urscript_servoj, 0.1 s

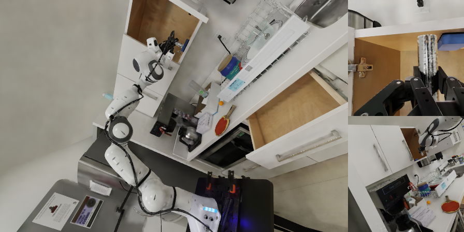R joints -18 21 8 -82 18 170 -24, 846 -178 569, 92 -9 -38, 10 100 -1, 27. Camera -12 -769 512, 50 85 -16, 31 -34 -89
servoj([-0.3114, 0.3603, 0.1440, -1.4312, 0.3059, 2.9725, -0.4203])
rq_move(178)

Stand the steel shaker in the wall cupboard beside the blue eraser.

servoj([-0.2424, 0.6153, 0.0617, -1.0576, 0.2264, 2.8759, -0.3183])
rq_move(255)
